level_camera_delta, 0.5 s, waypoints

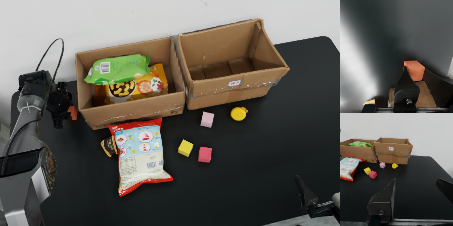R 346 606 143, -19 38 91, 97 -5 23, 100. L -331 772 392, -1 99 14, -4 -14 99, 35. Camera 800, 0 89 45, 100 0 0

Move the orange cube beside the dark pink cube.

R500500500 L504357505518494524490
